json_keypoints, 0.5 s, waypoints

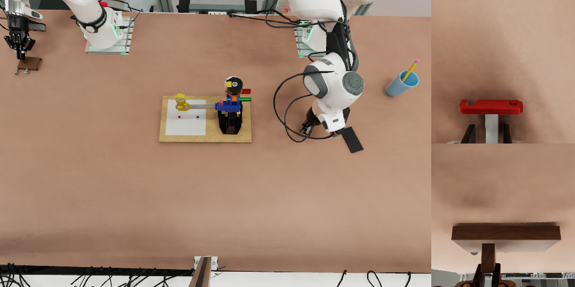R 127 -882 45, 86 -8 -50, 10 99 1, 12. L 452 401 16, -1 -3 -100, 90 -44 0, 30. Camera 840 27 936, -32 0 -95, -1 100 0
{"right": {"points": [24.2, -872.3, 105.2, 125.8, -898.1, 44.6, 129.0, -866.4, 45.0]}, "left": {"points": [453.7, 403.9, 136.4, 474.8, 389.5, 16.5, 429.8, 411.7, 16.4]}}

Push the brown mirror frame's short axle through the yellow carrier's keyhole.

{"right": {"points": [26.2, -873.2, 129.0, 129.0, -893.4, 69.5, 130.9, -873.1, 69.5]}, "left": {"points": [453.3, 403.9, 136.6, 461.0, 396.5, 16.7, 442.9, 405.5, 16.7]}}
